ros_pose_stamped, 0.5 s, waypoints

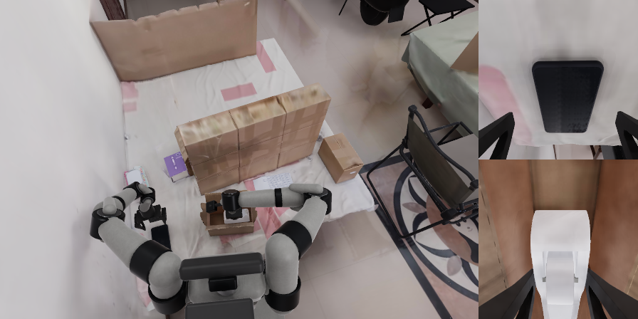R 306 -33 140, -2 -2 -100, 100 -1 -2, 44. L 312 330 69, -29 -5 -96, 19 -98 -1, 89. Camera -116 -43 1228, 54 -3 -84, -9 -100 -2
right_pose: {position: {x: 0.3056, y: -0.0330, z: 0.1403}, orientation: {x: -0.709, y: -0.705, z: 0.013, w: 0.001}}
right_gripper: {position: 0.0437}
left_pose: {position: {x: 0.3122, y: 0.3295, z: 0.0690}, orientation: {x: 0.984, y: 0.095, z: -0.147, w: 0.010}}
left_gripper: {position: 0.0887}

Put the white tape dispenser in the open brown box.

right_pose: {position: {x: 0.3077, y: -0.0300, z: 0.0688}, orientation: {x: -0.705, y: -0.709, z: 0.005, w: 0.001}}
right_gripper: {position: 0.0000}
left_pose: {position: {x: 0.3124, y: 0.3295, z: 0.0690}, orientation: {x: 0.984, y: 0.096, z: -0.148, w: 0.011}}
left_gripper: {position: 0.0900}
